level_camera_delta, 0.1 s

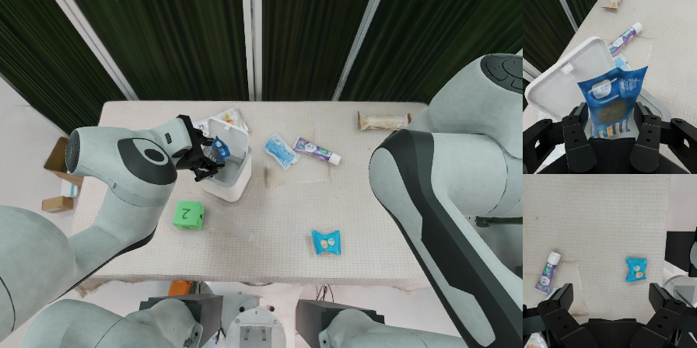R 270 554 213, 1 100 1, -2 1 -100, 85. L -113 639 318, 55 75 36, 38 16 -91, 52. Camera 863, 1 93 38, 100 -1 0

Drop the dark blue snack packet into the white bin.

L500500500500500500501
